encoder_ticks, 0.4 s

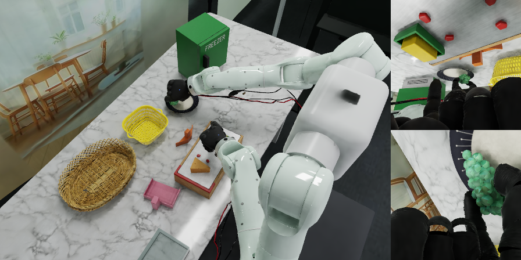R joints -56 -66 42 -64 -97 -11 11, 601 -160 36, 21 -15 -97, -87 -48 -12, 34, tips -1 -120 201, 0 -165 191, -10 -130 105, 7 -131 92, 23 -123 99. L joints 103 -61 -47 -127 81 20 -32, 292 -21 122, -4 -47 -88, 100 -10 1, 75, tips -54 98 207, -52 194 192, -21 130 100, -12 126 86, 11 123 92. Camera 24 545 1079, 32 -48 -82, -83 -55 0
1410,1300,2524,1322,943,1922,2174,34,-1,-120,201,0,-165,191,-10,-130,105,7,-131,92,23,-123,99,3214,1351,1513,603,2969,2272,1688,75,-54,98,207,-52,194,192,-21,130,100,-12,126,86,11,123,92

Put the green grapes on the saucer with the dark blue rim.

1410,1295,2521,1333,940,1925,2166,14,-1,-120,201,-1,-165,191,-10,-130,105,7,-131,92,23,-123,99,3209,1336,1525,612,2981,2275,1683,78,-54,98,207,-52,194,192,-21,130,100,-12,126,86,11,123,92
